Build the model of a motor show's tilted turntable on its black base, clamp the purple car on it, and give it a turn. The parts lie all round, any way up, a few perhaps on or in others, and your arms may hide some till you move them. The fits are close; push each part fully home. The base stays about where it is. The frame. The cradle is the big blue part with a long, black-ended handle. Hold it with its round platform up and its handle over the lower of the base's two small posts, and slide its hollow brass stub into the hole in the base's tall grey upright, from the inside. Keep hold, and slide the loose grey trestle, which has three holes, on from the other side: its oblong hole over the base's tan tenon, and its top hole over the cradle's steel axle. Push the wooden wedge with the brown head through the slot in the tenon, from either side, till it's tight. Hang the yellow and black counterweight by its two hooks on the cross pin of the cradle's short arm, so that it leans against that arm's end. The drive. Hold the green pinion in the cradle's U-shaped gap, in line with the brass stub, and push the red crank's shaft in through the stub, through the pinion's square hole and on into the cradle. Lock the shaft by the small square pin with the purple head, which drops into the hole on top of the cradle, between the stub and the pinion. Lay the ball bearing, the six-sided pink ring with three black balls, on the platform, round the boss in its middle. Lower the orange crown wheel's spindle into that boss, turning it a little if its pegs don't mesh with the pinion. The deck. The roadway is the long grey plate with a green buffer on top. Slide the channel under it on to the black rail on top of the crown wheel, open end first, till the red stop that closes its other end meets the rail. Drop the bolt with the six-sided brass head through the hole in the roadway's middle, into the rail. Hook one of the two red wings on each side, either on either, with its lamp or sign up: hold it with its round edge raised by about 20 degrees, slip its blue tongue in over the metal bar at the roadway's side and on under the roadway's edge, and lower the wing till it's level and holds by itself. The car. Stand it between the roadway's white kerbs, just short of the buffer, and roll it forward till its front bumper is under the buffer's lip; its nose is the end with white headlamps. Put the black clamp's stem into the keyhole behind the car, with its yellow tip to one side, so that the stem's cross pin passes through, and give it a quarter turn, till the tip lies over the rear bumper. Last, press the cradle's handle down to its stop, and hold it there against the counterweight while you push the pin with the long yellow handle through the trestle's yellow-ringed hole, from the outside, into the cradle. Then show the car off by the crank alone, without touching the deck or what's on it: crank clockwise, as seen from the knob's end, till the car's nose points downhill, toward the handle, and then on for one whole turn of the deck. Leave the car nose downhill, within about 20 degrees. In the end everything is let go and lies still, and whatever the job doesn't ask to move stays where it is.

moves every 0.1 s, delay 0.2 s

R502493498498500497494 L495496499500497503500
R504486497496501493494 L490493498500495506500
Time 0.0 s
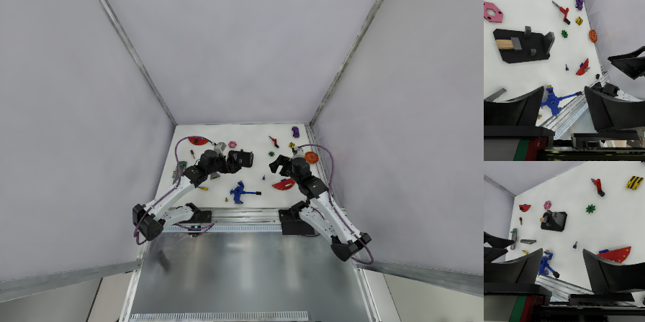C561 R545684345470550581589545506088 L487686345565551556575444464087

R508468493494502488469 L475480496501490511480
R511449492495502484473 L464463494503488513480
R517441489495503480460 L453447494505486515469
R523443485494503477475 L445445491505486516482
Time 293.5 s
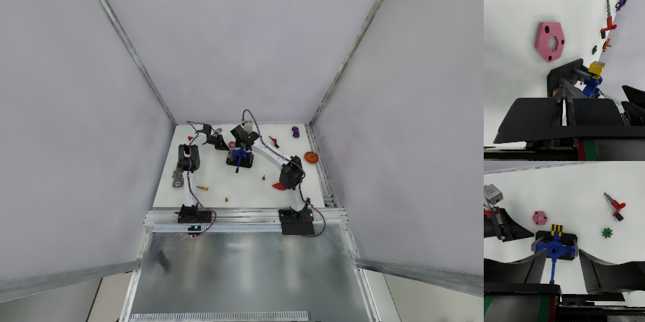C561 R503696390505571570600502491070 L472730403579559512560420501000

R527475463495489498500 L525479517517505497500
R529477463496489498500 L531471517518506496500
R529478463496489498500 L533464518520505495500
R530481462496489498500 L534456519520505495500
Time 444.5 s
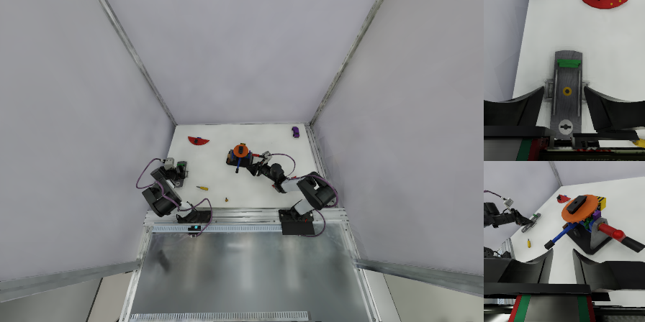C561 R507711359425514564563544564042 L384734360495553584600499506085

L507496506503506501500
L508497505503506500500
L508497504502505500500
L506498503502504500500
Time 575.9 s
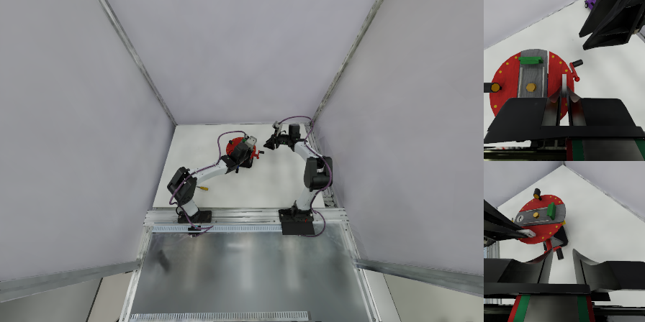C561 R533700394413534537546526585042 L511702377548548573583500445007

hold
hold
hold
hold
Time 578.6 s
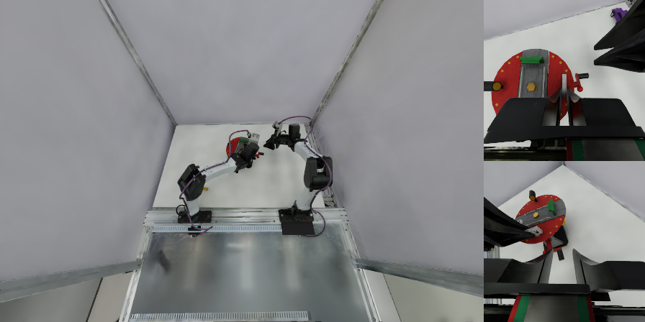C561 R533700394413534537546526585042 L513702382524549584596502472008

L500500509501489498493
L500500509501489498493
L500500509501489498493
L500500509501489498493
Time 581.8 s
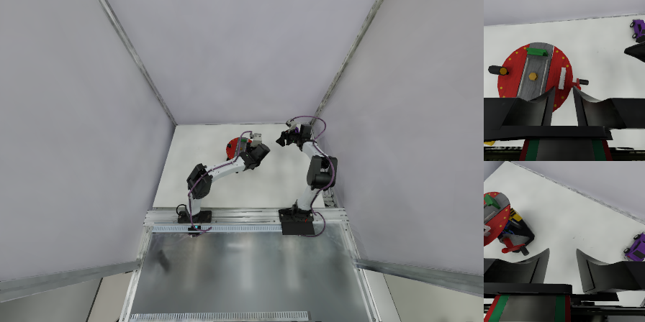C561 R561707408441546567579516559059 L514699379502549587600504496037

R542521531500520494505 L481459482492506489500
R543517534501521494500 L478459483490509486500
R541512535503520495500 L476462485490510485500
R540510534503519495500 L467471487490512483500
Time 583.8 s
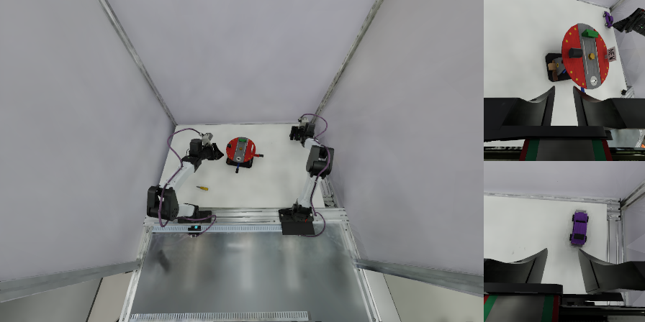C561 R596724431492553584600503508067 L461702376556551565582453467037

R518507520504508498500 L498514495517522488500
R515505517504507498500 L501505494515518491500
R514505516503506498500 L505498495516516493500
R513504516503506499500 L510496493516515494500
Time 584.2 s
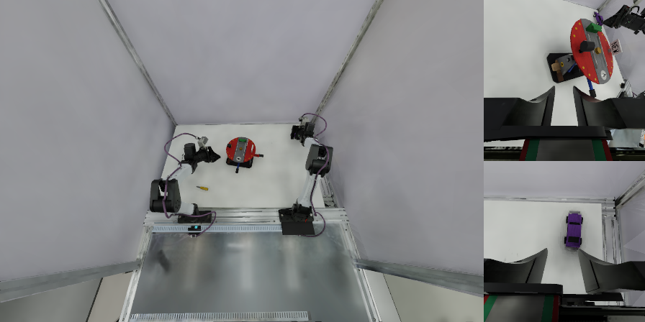C561 R599726434497553584600502503067 L456710377566541562573447457037

R513504517503506499500 L510501492514514494500
R512506514503505499500 L508506490510513495500
R511508512502505499500 L506504491510511495500
R510508511502505499500 L505499491510510496500
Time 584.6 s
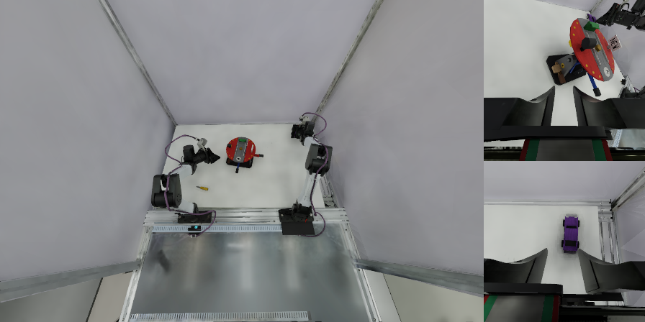C561 R600726437499552585600501500067 L456713378572534561568448448037

R511507514502505499500 L506495490509510497500
R511507516503504499500 L507493489508509497500
R510507517503504499500 L507492489507509497500
R509508514502504499500 L507493489506508497500
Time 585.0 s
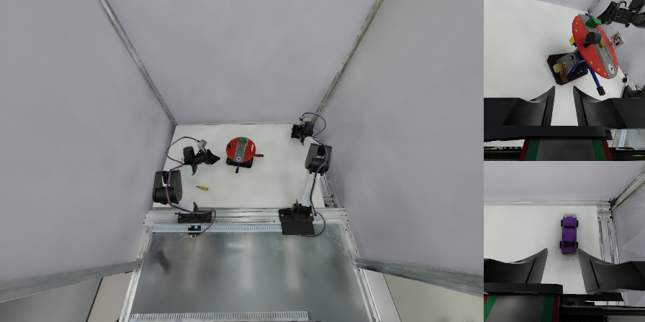C561 R601728438500553585600501499067 L456716378573531560567449446037

R509508512502504499500 L507494488505508497500
R508506510502504500500 L506495488504508497500
R507505509502504500500 L506495489504507498500
R507505508502504500500 L505494492503506498500
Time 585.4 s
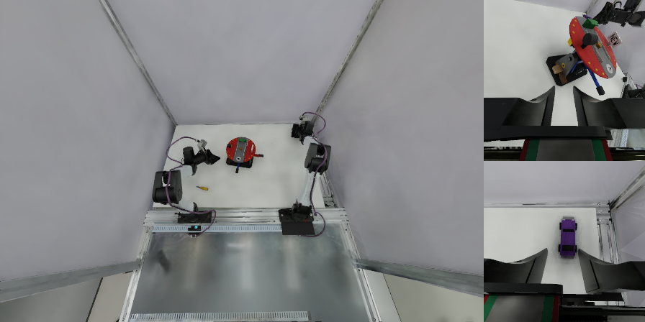C561 R602729440501552585600501498067 L456715378575529560565450443037

R507505508502503499500 L504494495503504499500
R507505508502503499500 L503495497502502499500
R506504507502503499500 L501496499
R505502505 L500497500
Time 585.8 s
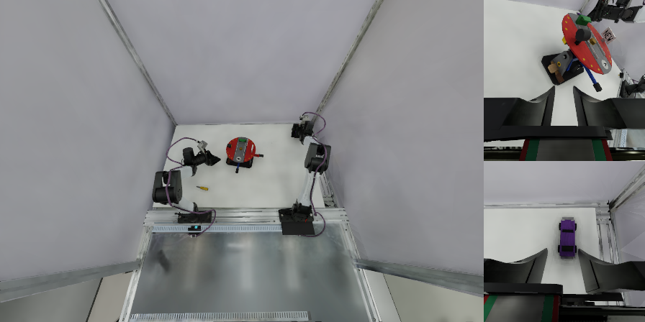C561 R603729441502552585600501497067 L457715376578527556561450439037

R503498503 L500497501
R502495503 L500498501
R501495502
R500497501
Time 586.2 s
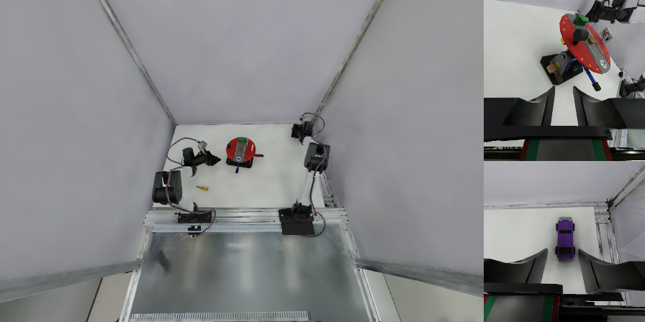C561 R604731442504552586600500495067 L458714376579526556560451438037

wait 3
R502503503
R504505507
R504509512
R502515512
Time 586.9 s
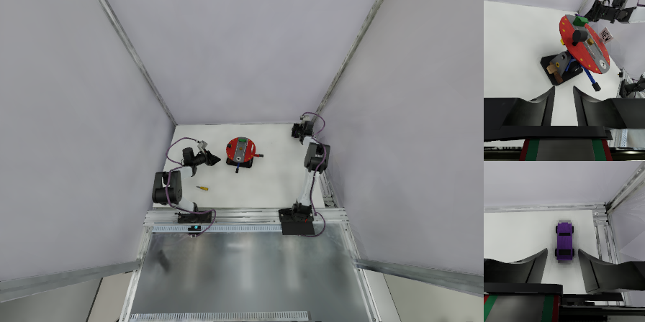C561 R604729443505550587600500495067 L458714376579526556561451437037

R499518507497498501500
R497518505496498501500
R497516504496498501500
R497512502496499501500
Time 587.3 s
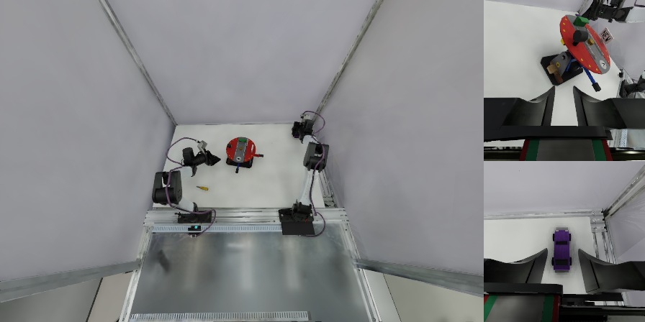C561 R606730448505548588600499494067 L457714376578526556561451438037

R496513501496499501500
R496515500495499501500
R496516502495499501500
R495516501495499501500
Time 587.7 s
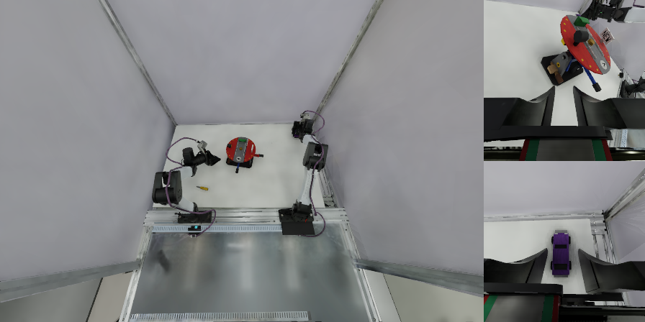C561 R607731450506547588600499494067 L457714376578526557561451438037

R494517500495498501500
R493516499495498501500
R494515499495498501500
R493513498495498501500
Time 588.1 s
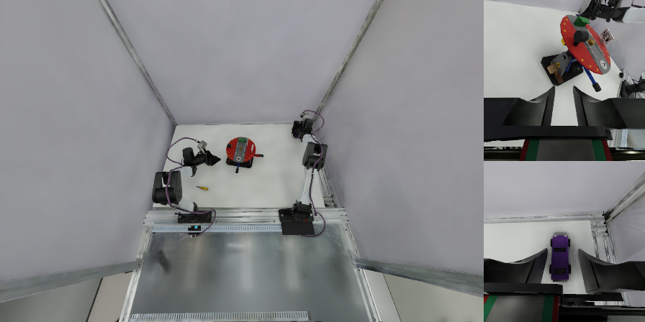C561 R607732452506547588600499494067 L457714376578526557561451438037

R494512497495498501500
R493512496496498501488
R493512495496499501488
R493513495496499501491
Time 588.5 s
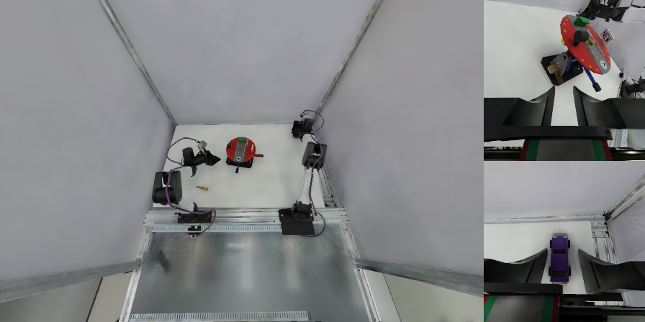C561 R607733453505547588600499494066 L457714376578526557561451438037

R493513495496499501500
R495513495496499501500
R496512495496499501500
R497510495497499501460
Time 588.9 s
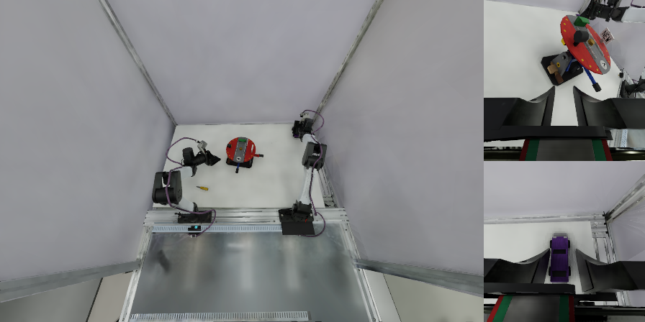C561 R607733453505548588600499494056 L457714376578526557561451438037

R497507496498499501460
R498503498499500500460
R498503498499500500464
R498503498499500500464
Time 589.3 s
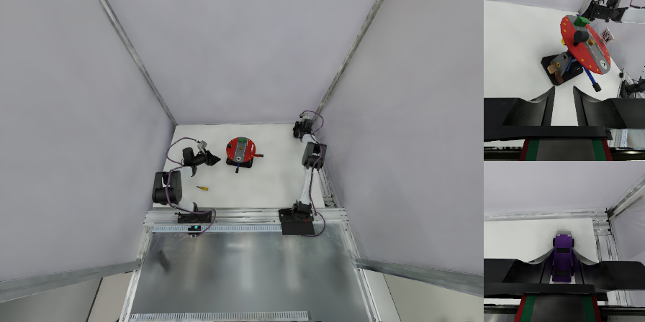C561 R607735452505550587600500494038 L457714376578526557561451438037

R498503498499500500464
R498503498
R499503498
R499503498
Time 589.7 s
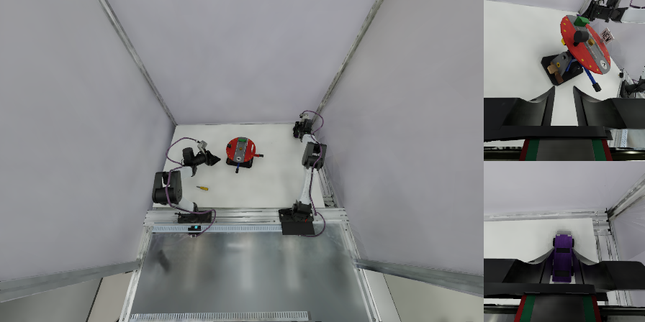C561 R607735452505550587600500494038 L457714376578526557561451438037

R498503498
R498503497
R498503497
R498503497
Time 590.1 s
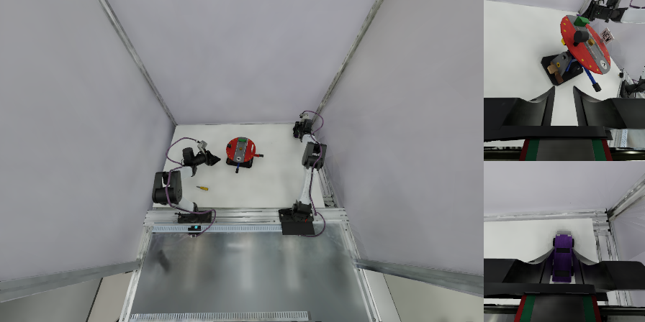C561 R607735452505549587600500494038 L457714376578526557561451438037

R498503497
R498503497
R498503497
R498503497
R499503497
R499503498
R499503498
R499503498
R499503498
R499503498
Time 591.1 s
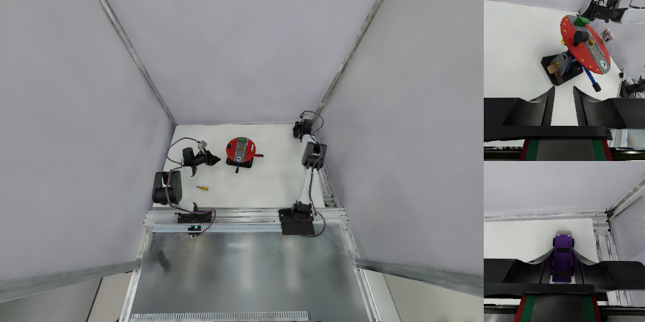C561 R607735452505549587600500494038 L457714376578526557561451438037

R499503499
R499503499
R500503499
R500502499
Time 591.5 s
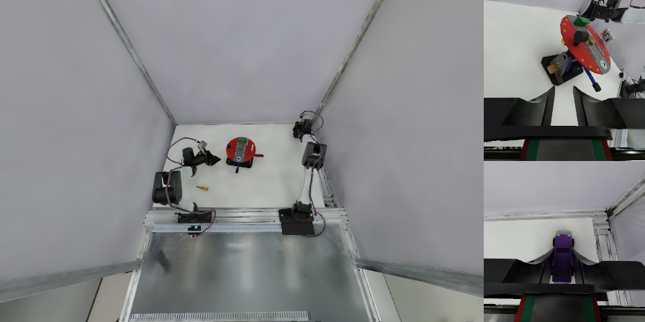C561 R607735452506549587600500494038 L457714376578526557561451438037

R500491500
R500479502501500500490
R500471502
R500465504
R500462506505500500490
R499458508507499499490
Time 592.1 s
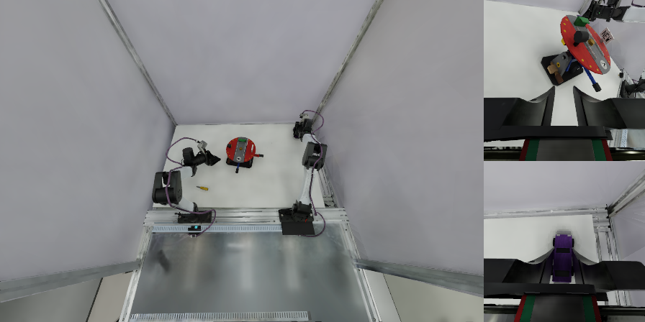C561 R607735450506553584600500493038 L457714376578526557561451438037

R497454510508499499490
R496450511509499499490
R492444511510499499490
R489438512512500499490
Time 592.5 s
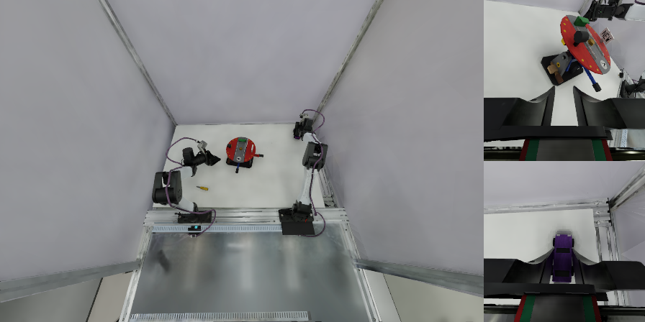C561 R606734447506559581600500493038 L457714376578526557561451438037

R481428508512500500490
R487428512514501500490
R497429516517502499490
R509431522520503498490
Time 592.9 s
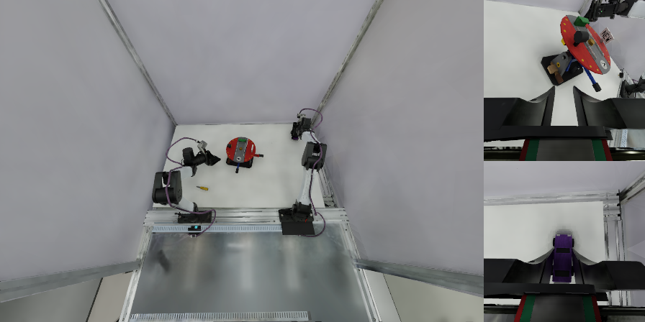C561 R599734443503565576600501495038 L457714376578526557561451438037

R503427517519505498490
R505430517519505498490
R507429519519505498490
R510429525522504498490
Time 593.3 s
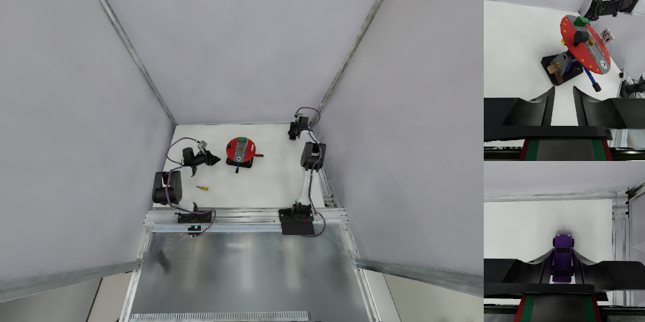C561 R595731441501567574600502496038 L457714376578526557561451438037

R512434527522503498490
R496424517519504498490
R496425517519504498490
R496428517519504498490
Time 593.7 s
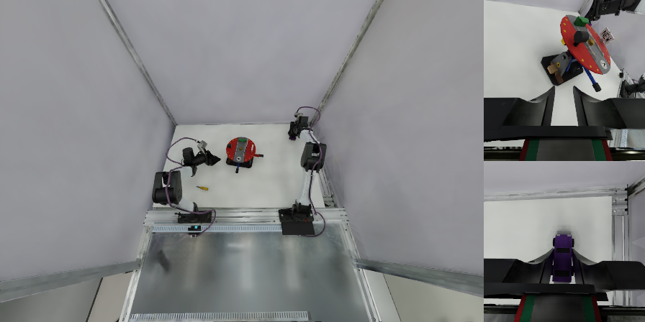C561 R594729440502568573600502495038 L457714376578526557561451438037

R483429510517504499490
R478440502513505499490
R472445495510505499490
R468442495510505499490
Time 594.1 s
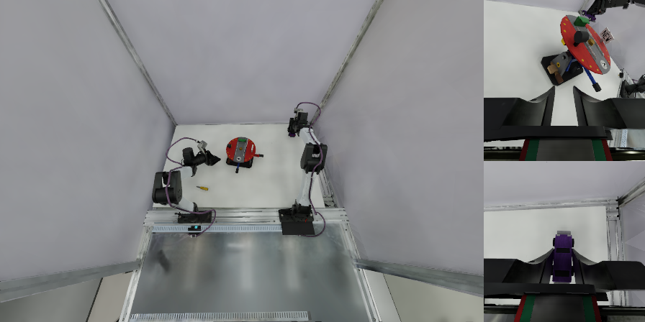C561 R589718439504565576600502494038 L457714376578526557561451438037

R481446502512505500490
R484449502512506499490
R484453500511506499490
R478454496510507499490
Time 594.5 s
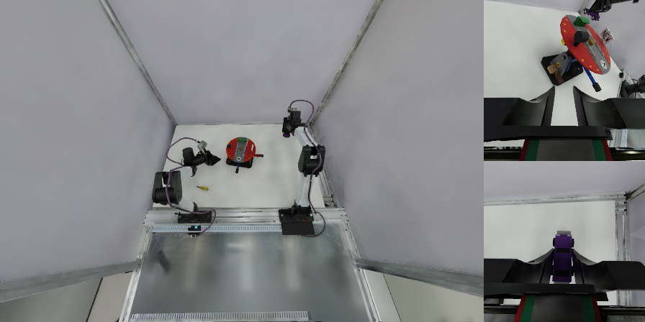C561 R576711433504567574600501494038 L457714376578526557561451438037

R484456500511506500490
R478453500512505500490
R478453500512506500490
R475453497511507499490
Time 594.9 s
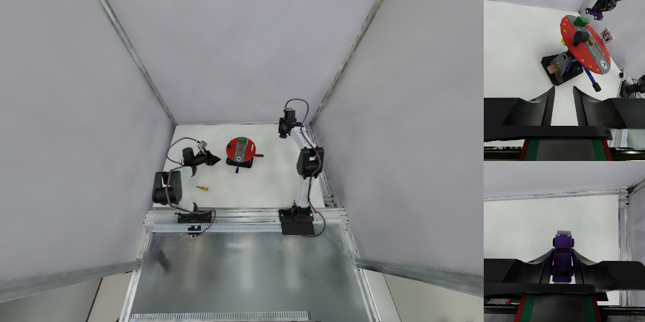C561 R567706427506570572600499493038 L457714376578526557561451438037

R483457501512507500490
R479455501513506500490
R478453501514507500490
R473451499514507500490
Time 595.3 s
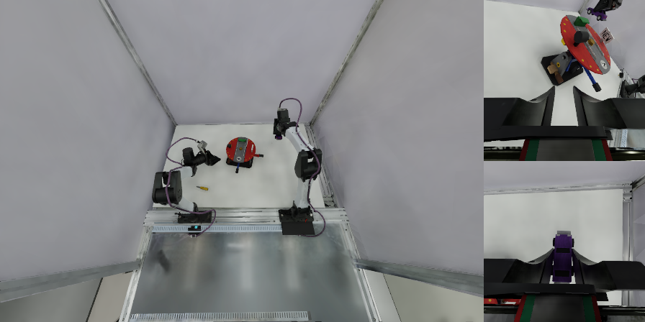C561 R559704421509572569600496492038 L457714376578526557561451438037

R480454503514506500490
R477453503515506501490
R477451504516507501490
R472447502517508501490
